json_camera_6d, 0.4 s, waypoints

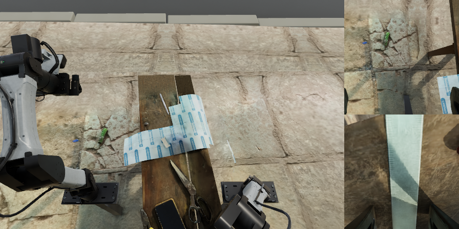R -6 547 675, 1 52 86, 14 -85 51, 52. L -369 -85 727, -2 9 100, 100 -3 2, 98. Camera 873, 0 -53 -85
{"right": {"position": [-0.006, 0.547, 0.675], "rotation": [-0.990, -0.117, 0.079, 0.141, -0.848, 0.510], "gripper": 0.052}, "left": {"position": [-0.369, -0.085, 0.727], "rotation": [-0.029, -0.995, 0.091, 0.999, -0.027, 0.019], "gripper": 0.098}}

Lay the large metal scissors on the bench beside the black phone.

{"right": {"position": [-0.005, 0.519, 0.651], "rotation": [-0.985, -0.143, 0.091, 0.170, -0.838, 0.518], "gripper": 0.053}, "left": {"position": [-0.369, -0.085, 0.727], "rotation": [-0.029, -0.995, 0.091, 0.999, -0.027, 0.018], "gripper": 0.098}}
